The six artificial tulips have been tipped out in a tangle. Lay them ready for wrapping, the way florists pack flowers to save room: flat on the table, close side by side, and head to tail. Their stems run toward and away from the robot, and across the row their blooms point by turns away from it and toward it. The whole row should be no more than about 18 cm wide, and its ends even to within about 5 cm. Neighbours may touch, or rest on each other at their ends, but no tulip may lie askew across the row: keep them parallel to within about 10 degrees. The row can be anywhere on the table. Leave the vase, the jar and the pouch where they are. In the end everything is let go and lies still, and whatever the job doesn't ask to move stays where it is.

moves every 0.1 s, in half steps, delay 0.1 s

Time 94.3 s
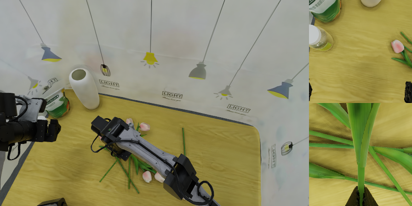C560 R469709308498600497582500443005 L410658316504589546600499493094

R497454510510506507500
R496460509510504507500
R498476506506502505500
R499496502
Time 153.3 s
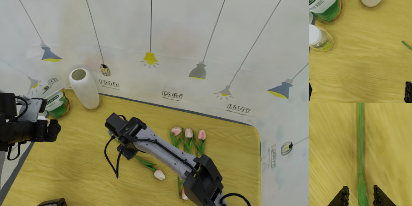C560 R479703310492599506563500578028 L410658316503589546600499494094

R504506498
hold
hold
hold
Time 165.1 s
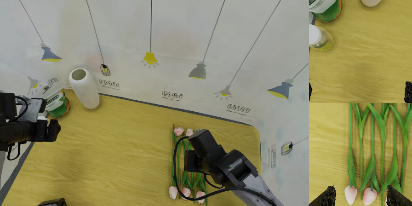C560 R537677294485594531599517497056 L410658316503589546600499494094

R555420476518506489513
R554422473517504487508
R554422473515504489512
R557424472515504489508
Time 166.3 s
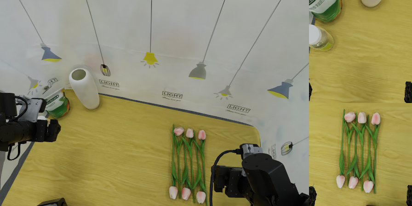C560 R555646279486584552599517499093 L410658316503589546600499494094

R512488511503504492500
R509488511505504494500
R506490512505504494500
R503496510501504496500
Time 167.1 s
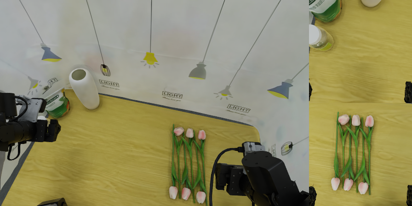C560 R556645281491584553599513497093 L410658316503589546600499494094

hold
hold
hold
hold
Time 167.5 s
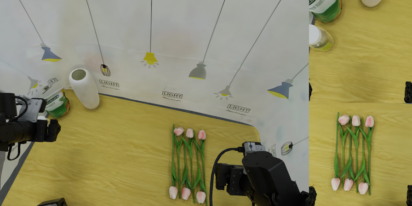C560 R556645281491584554599513497093 L410658316503589546600499494094

hold
hold
hold
hold
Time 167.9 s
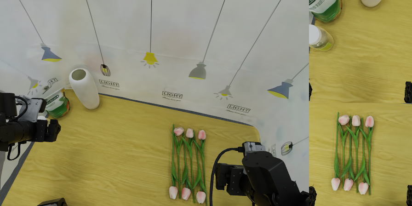C560 R556645281491584554599513497093 L410658316503589546600499494094

hold
hold
hold
hold
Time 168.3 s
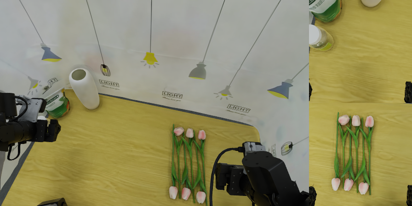C560 R556645281491584554599513496093 L410658316503589546600499494094

done
